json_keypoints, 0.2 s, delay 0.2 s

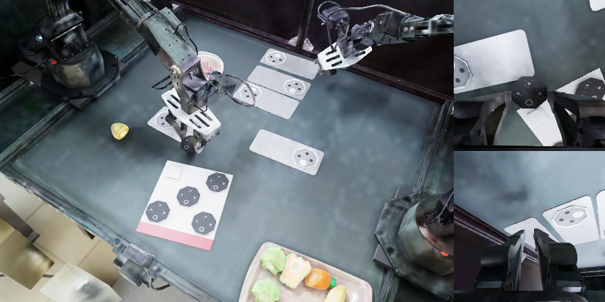R 328 -105 54, 27 46 -84, -86 50 0, 10. L -53 63 46, 0 2 -100, -27 -96 -2, 46. Camera -434 -263 683, 51 31 -81, 52 -86 0
{"right": {"points": [296.0, -161.0, 155.5, 341.1, -112.8, 54.2, 315.3, -97.8, 54.2]}, "left": {"points": [-52.9, 61.3, 165.8, -61.5, 31.7, 45.3, -43.8, 94.7, 46.4]}}

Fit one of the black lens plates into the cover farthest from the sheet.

{"right": {"points": [295.9, -161.1, 155.4, 341.0, -112.7, 54.2, 315.5, -97.9, 54.2]}, "left": {"points": [3.8, 59.6, 172.7, -12.7, 34.2, 52.6, 21.5, 84.8, 52.7]}}
